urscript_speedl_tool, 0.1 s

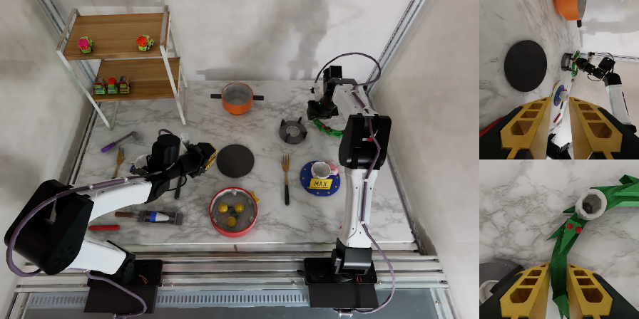R 304 818 671, -5 95 32, 99 1 12, 19. L -74 716 436, 69 44 58, 33 -90 28, 21. Camera 850, 1 86 50, 100 -1 0

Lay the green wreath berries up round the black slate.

speedl(in_tool([0.000, 0.000, 0.000, 0.00, 0.00, 0.00]), a=5) # right
rq_move(220) # right
speedl(in_tool([0.000, 0.000, 0.000, 0.00, 0.00, 0.00]), a=5) # left
rq_move(193) # left
